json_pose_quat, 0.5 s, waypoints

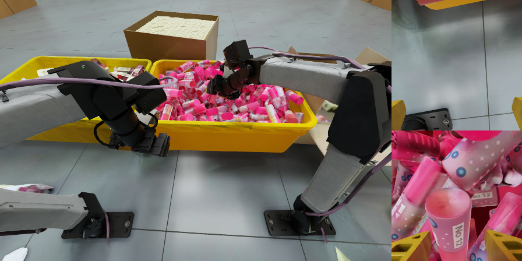R 438 -77 174, 56 36 -75, 9 -92 -37, 48. L 162 158 183, 16 -3 -99, -18 -98 0, 94. Camera -87 13 566, 64 -1 -77, -1 -100 0
{"right": {"position": [0.438, -0.077, 0.174], "rotation": [0.195, -0.935, 0.015, -0.296], "gripper": 0.048}, "left": {"position": [0.162, 0.158, 0.183], "rotation": [0.009, 0.993, -0.089, 0.084], "gripper": 0.094}}

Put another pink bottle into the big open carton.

{"right": {"position": [0.445, -0.073, 0.179], "rotation": [0.196, -0.928, 0.022, -0.316]}, "left": {"position": [0.163, 0.157, 0.184], "rotation": [0.008, 0.993, -0.087, 0.083]}}
